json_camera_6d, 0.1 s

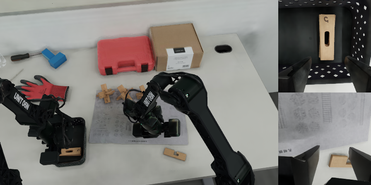R 92 177 959, 38 47 80, 92 -12 -37, 43. L -310 209 908, 8 57 82, 8 82 -57, 46. Camera 949, 0 -56 -83
{"right": {"position": [0.092, 0.177, 0.959], "rotation": [0.083, -0.873, 0.481, 0.922, -0.116, -0.369], "gripper": 0.043}, "left": {"position": [-0.310, 0.209, 0.908], "rotation": [0.994, -0.111, -0.021, 0.080, 0.817, -0.571], "gripper": 0.046}}

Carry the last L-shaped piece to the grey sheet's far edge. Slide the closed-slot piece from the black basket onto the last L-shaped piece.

{"right": {"position": [0.098, 0.194, 0.953], "rotation": [0.263, -0.846, 0.464, 0.886, 0.021, -0.464], "gripper": 0.043}, "left": {"position": [-0.310, 0.209, 0.908], "rotation": [0.994, -0.111, -0.023, 0.078, 0.817, -0.571], "gripper": 0.046}}
